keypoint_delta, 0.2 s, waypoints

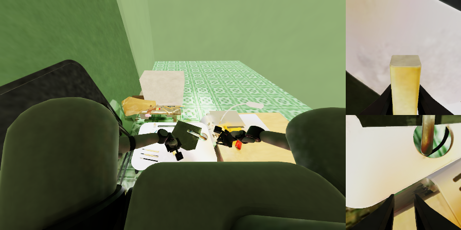R 320 624 337, -38 90 20, 47 0 89, 23. L 3 689 306, 1 100 0, -91 1 -41, 26. Base. Camera 726, 0 72 69, 100 0 0

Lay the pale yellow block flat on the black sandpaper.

R500500500498500496502500504 L500508514518500508470502487
